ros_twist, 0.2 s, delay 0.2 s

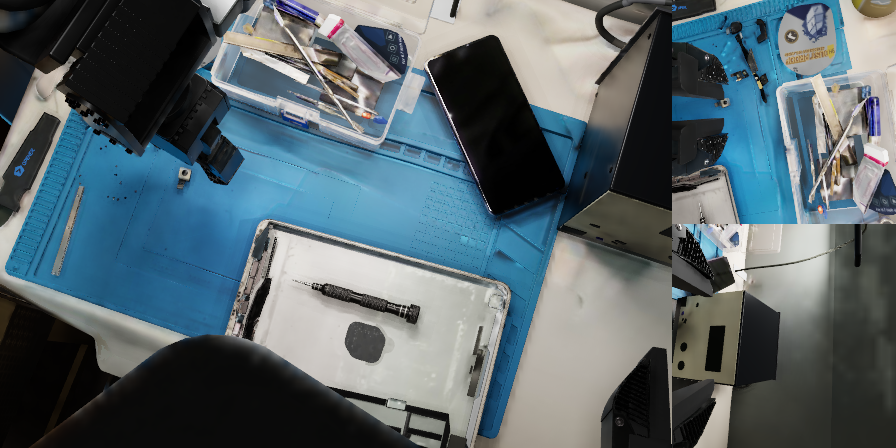R 268 -226 211, 95 14 -27, 15 -99 2, 82. L 315 203 58, 0 1 -100, -23 -97 -1, 21. Camera 154 16 838, 17 6 -98, 31 -95 0

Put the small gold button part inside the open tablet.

right_twist: {linear: {x: 0.000, y: 0.000, z: 0.000}, angular: {x: 0.00, y: 0.00, z: 0.00}}
right_gripper: {position: 0.082}
left_twist: {linear: {x: 0.012, y: 0.040, z: -0.007}, angular: {x: 0.00, y: -0.01, z: 0.26}}
left_gripper: {position: 0.022}
